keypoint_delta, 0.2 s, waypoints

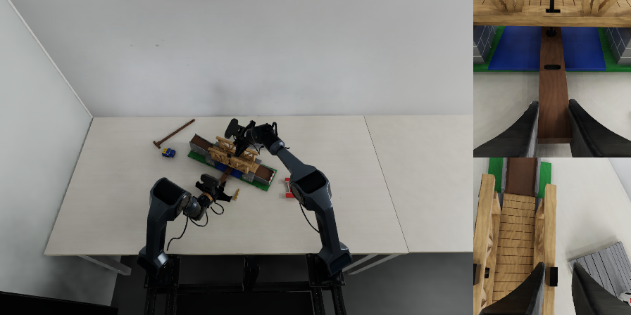R -5 919 658, -41 80 44, 44 -25 86, 23. L -77 1049 521, 39 51 77, 89 0 -45, 23. Camera 1070, -1 85 53, 100 1 0

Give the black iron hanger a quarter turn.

R500500500498501496502499504 L506500510479500511520500491
